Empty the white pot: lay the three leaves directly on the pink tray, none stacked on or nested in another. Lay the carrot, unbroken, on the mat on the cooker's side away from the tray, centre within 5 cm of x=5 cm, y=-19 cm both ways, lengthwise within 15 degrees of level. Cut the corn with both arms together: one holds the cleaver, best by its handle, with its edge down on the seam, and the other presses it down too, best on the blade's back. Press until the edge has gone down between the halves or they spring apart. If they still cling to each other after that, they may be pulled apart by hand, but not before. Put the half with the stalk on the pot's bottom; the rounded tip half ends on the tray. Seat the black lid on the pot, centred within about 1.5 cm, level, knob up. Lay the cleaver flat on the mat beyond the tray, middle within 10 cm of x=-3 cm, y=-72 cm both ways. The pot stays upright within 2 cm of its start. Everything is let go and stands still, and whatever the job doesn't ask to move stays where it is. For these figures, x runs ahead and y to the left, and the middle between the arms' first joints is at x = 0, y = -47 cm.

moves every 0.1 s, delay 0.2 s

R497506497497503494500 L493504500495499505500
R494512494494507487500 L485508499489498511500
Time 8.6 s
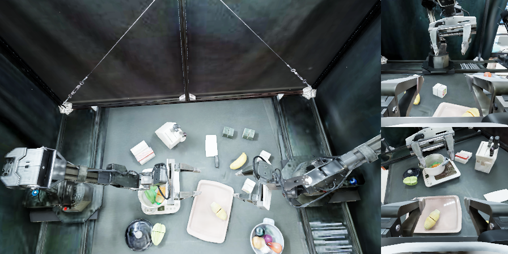C565 R529702287417554512476485404065 L501703291600503500500502600065

R491514491492509484500 L480507498486496514495
R489513490491510483500 L479505497485496514495
R489513491490511483500 L479506495485496514494
R489513491490511483500 L478507495485496514500
R488513491490511484495 L479506494484495513500
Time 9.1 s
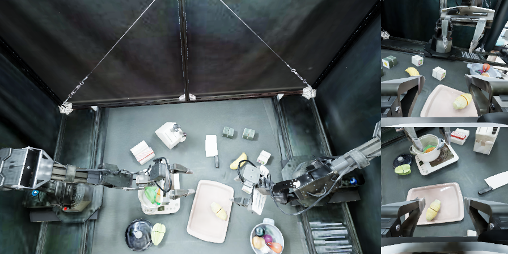C565 R528709284432572515464485408065 L495708292598521503493518598060

R488512490490511484495 L479507494484495513500
R488512491490511484500 L479507494485495513495
R488512491491511483500 L479507494485495513495
R488512491491510483500 L480507494485494513495
R488511490490510484500 L480507494485494514500
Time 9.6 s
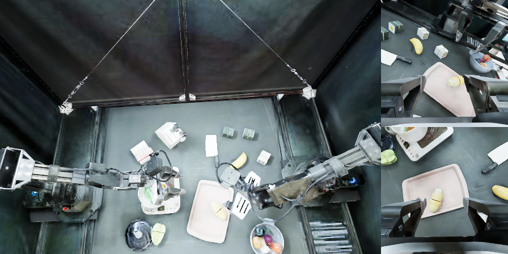C565 R524717280457589514446487417061 L486712291591541504478539589055

R488511491490511484500 L480507495486493514500
R487510491491511484500 L481506494486493513500
R489511491491511484495 L483504495486492513495
R490511492491510484495 L484503497487492513495
R490515494493508489500 L485502497488492513495
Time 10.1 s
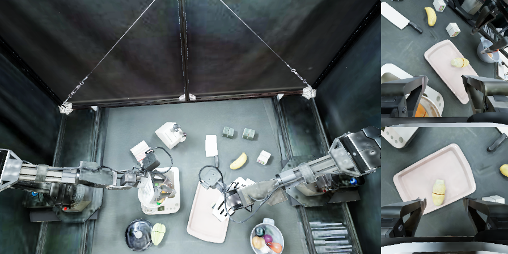C565 R521725275485599507432495427060 L476718289579561502458552575050

R491519496495505494500 L486501498488491512500
R492519497497502499500 L486501500487490512500
R493518499 L486501500488490513500
R495510500 L487500500488489513500
R498504501 L488500499489490513500
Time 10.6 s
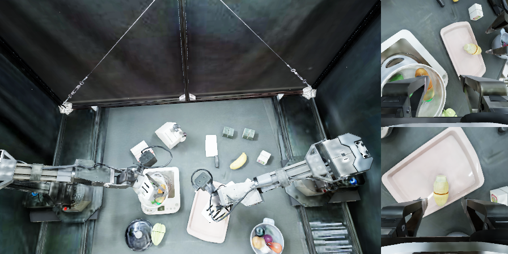C565 R519734273501600501427501432057 L467722288564577498438554557045

R499499502 L493498499493494508500
R499498502 L495498499494494507494
R499497502 L496498500494494507494
R499497501 L495499500494494508500
R499497500 L498498500495495506500
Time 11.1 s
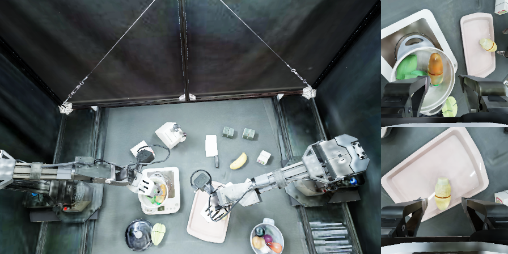C565 R518737273500600501426500432057 L461724287551586493423549541041

R500498500 L499498500496496505500
R499497500 L498499500495495506500
R499497500 L497500501495495507500
R500498500 L498500501495495506500
L500498500497497503500
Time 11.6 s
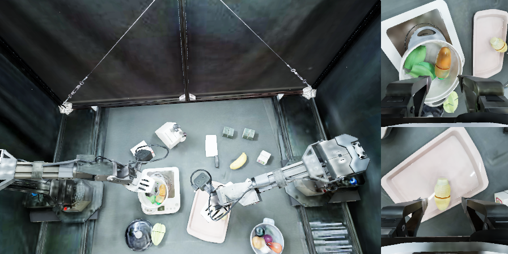C565 R518737273500600501426500433057 L457725286542590490415543532040

L503497500
L505496500
L505496500
L505496501
L505496501
L504497500
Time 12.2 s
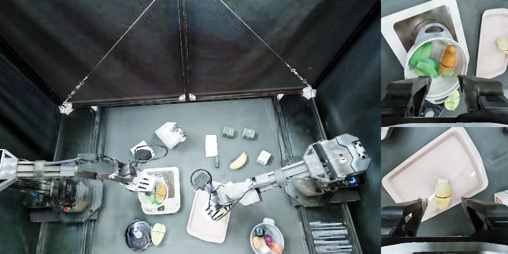C565 R518736273499600500426500433057 L456726286538592488413540527040

L502498501
hold
hold
hold
hold
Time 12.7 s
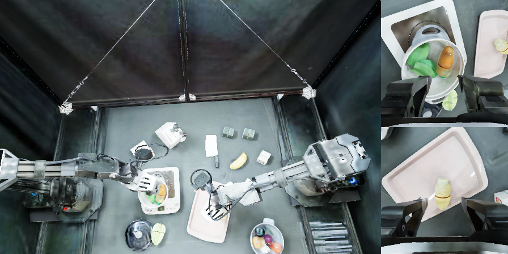C565 R518736273499600500426500433057 L457725287539591488413541527040

R497507499
R494515498
R495521497
R496525498
R499524499
R500523499
R501523500
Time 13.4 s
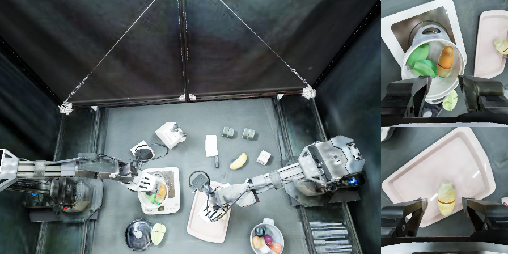C565 R516741272498600500426498433057 L457725287539591488413541527040

R502522500
R503516500
R503511500
R502508500501501498495
R502507500501501498495
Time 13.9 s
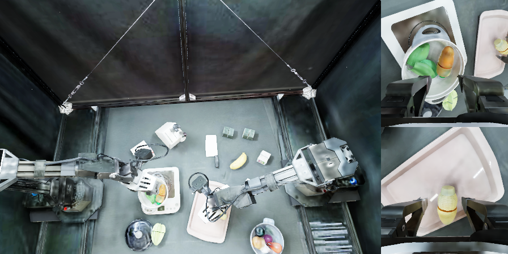C565 R516747272498600500426498433057 L457725287539591488413541527040

R502506499500500498490
R502505499500500499490
R501504499500500499490
R501503499500500499490
R501502499500500499490
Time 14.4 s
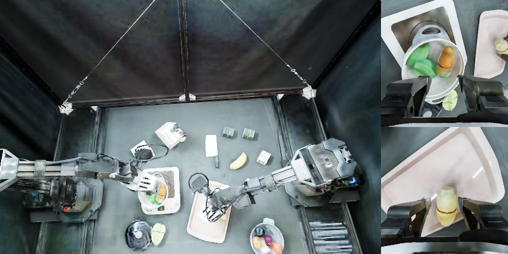C565 R516748272498600500426499433044 L457725287539591488413541527040

R500500499500500500490
R500499499500500500493
R500499499500500500495
R500499499500500500495
R499499499500500501505
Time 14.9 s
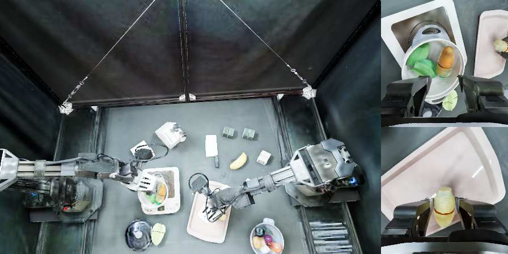C565 R516749273499600500426500433034 L457725287539591488413541527040

R499499499
hold
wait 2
R500493499500505500500
R500487500500509500500
R500486500500514500500
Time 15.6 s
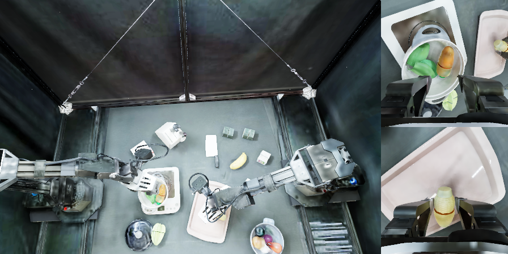C565 R516749272499600501425500434034 L457725287539591488413541527040

R498488501500517502500
R497492501500519502500
R497493502500520502500
R498495502500521501500
R499495503500522501500
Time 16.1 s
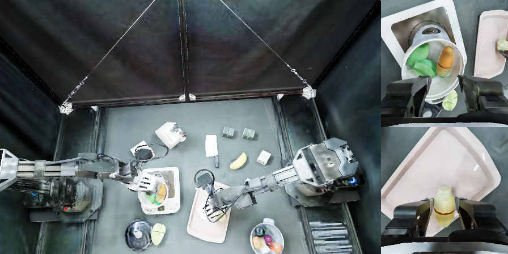C565 R517746272500600501411501454034 L457725287539591488413541527040

R500496503500522501500
R501496503500522501500
R501497504500522500500
R501497504500522500500
R501497505500522500500
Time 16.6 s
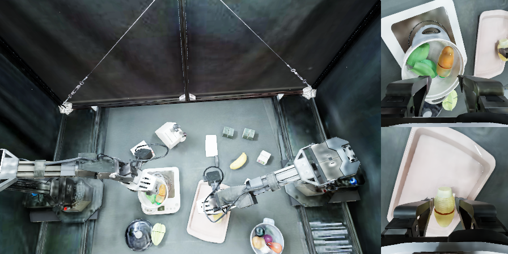C565 R517746272500600501401500487034 L457725287539591488413541527040

R500497504500522501500
R501498505500523501500
R501498505500523500500
R501498505500522500500
R501498505500522500500
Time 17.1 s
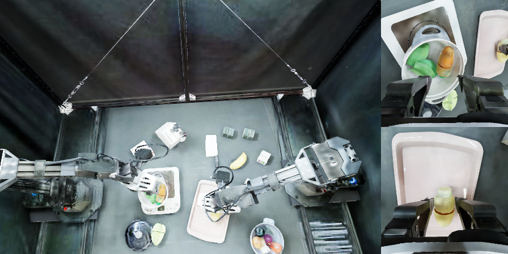C565 R517745273500600501402499522034 L457725287539591488413541527040

R501498505500523500500
R501498505500523500500
R501499505500519501500
R502502506500516500500
R501505505500512500500
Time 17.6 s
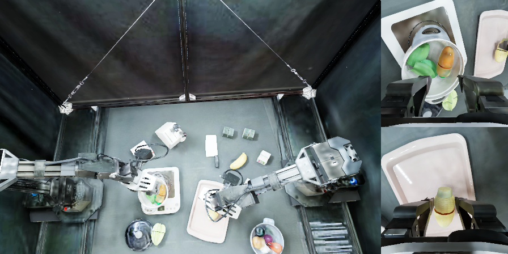C565 R517746273500600501415499553034 L457725287539591488413541527040

R501509505500510500500
R501508505500506500500
R502507505
R503506505500501498519
R503505505500501498519
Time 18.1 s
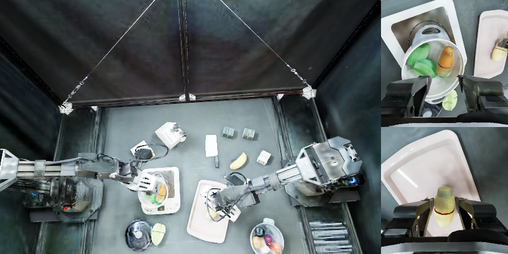C565 R516747273498600500424498565034 L457725287539591488413541527040

R503504505500501498513
R503504505
R503504505
R502502504
R501501502
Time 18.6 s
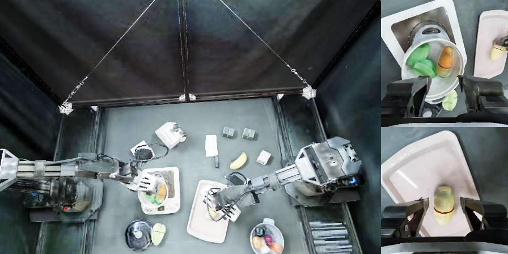C565 R517748273498600500424499565052 L457725287539591488413541527040

R500488500501499499500
R500475500
R498465503503497500500
R495460507504496502500
R496468516508491500500
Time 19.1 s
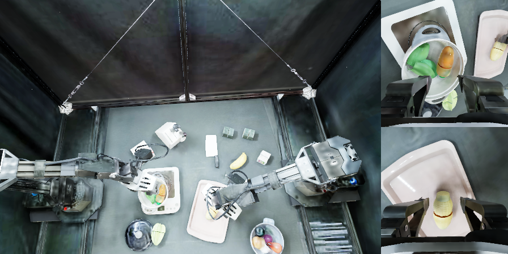C565 R519745275503600502424501565052 L457725287539591488413541527040

R496476523512487498500
R497482529514486497500
R497486532515486497500
R498488534515485497495
R498490535515485496495
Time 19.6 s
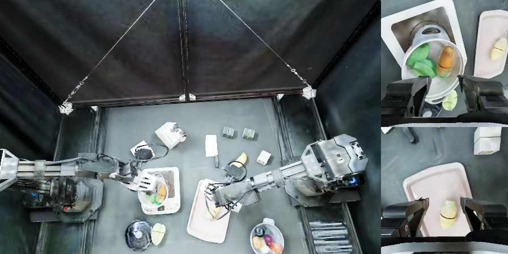C565 R519737284506598518415496552052 L457725287539591488413541527040

R498491536515486496495
R499491536516486496500
R500492536516486495500
R502493536516485495500
R502494537516485494495
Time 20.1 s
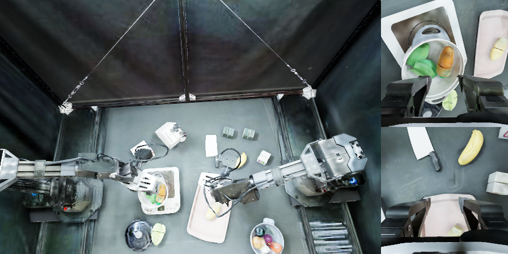C565 R519733298506591541405492531046 L457725287539591488413541527040

R502494537516485494495
R502496534516486495495
R501499532516485495500
R500507524512488497500
R498512518508492498500
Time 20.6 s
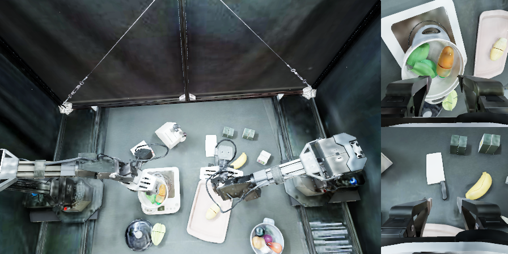C565 R520732313503579562400496509041 L457725287539591488413541527040

R498514513505495499500
R498512511504497500500
R499508508
R499506505
R499506504502499500500
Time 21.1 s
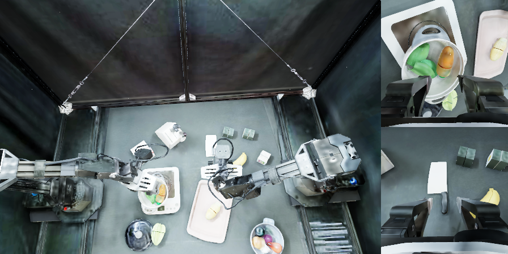C565 R520737320499572569400500498040 L457725287539591488413541527040

R499507504
R499507505502499501500
R499507505502498501500
R498505504
R498503502
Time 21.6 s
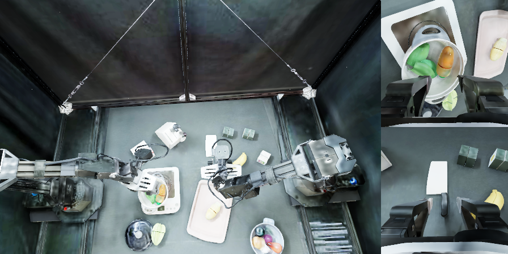C565 R520740321498571570400500497040 L457725287539591488413541527040

hold
hold
hold
hold
hold
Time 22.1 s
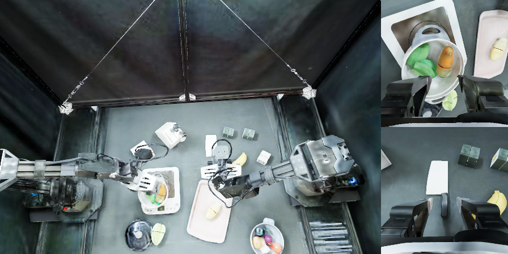C565 R520741322497571571400500496040 L457725287539591488413541527040

hold
hold
R500502501
R500505501
R500506502
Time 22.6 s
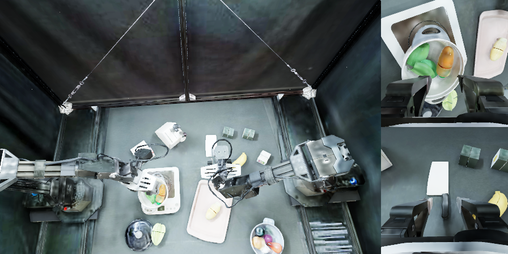C565 R520741322497570571400500496040 L457725287539591488413541527040

R500506502
R500507503
R500506503
R500507502501501500500
R499507502
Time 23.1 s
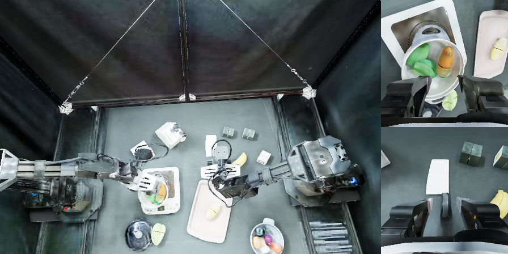C565 R520744323497570571400500495040 L457725287539591488413541527039

R500506502
R499506502
R499507502
R500506501
R500506501
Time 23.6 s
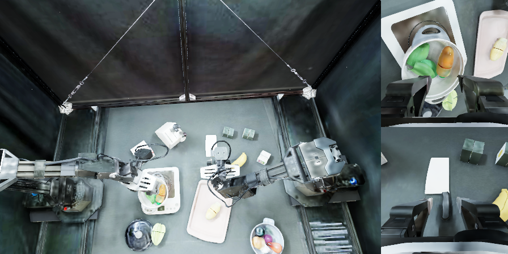C565 R519747323497570572400500496040 L457725287539591488413541527039

R500506501
R500505501
R501505501
R501507501
R501505501
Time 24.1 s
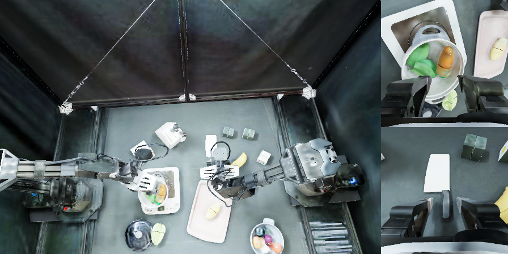C565 R519750323497570572400500496040 L457725287539591488413541527039

R501505500
R502506500
R503507500
R500500500
R500500500500500500500
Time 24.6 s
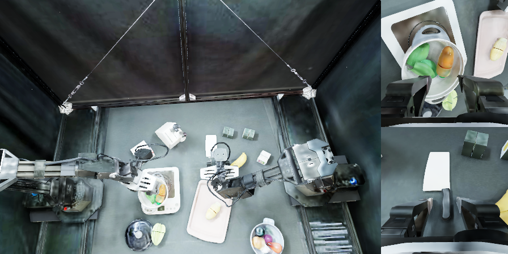C565 R519751324497569572400499496040 L457725287539591488413541527039

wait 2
R501500499
R501499499
R500499499500500500460
R500499499500500500460
R500499499500500500474
R501499500500500500486
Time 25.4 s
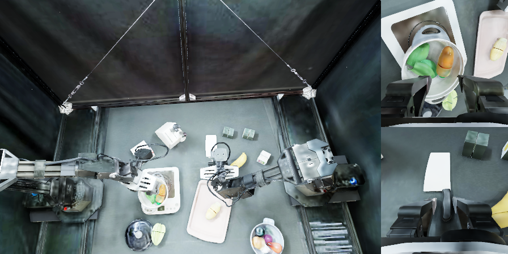C565 R519751324496569572400498496021 L457725287539591488413541527039

R501499500500500500486
R500499500500500500486
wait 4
L503506500
L504512500
L504512500
L502512500
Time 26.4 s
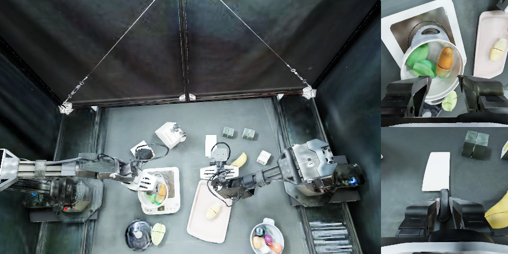C565 R519751324496569572400498497014 L458725287539591488413541527039

L501512499
L500513499
L498510499
L498510498
L498511497
